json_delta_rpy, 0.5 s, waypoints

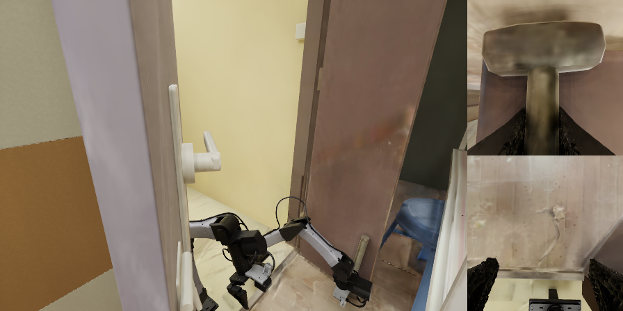R 268 -156 424, 45 1 -89, 1 -100 0, 94. L 458 365 194, 4 81 -58, -99 9 6, 28. Camera 581 -607 1107, -63 70 -34, 74 67 0

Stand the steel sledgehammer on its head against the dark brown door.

{"right": {"position": {"x": 0.0, "y": 0.0, "z": 0.1}}, "left": {"position": {"x": -0.2, "y": 78.0, "z": 35.9}, "rotation": {"roll": 7.0, "pitch": 0.1, "yaw": 9.1}, "grip": 0.00}}
